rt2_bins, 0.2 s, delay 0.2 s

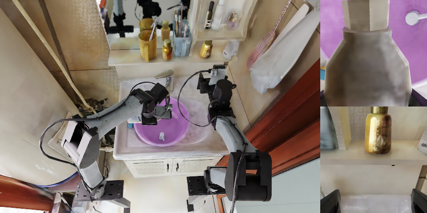R 416 -265 285, 100 -1 -8, 0 -100 1, 73. L 305 11 131, 34 0 -94, -94 2 -34, 65. Camera -134 -32 870, 55 -1 -83, -5 -100 -2

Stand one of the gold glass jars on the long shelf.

0 132 126 131 130 123 127 63 128 122 126 128 127 127 193
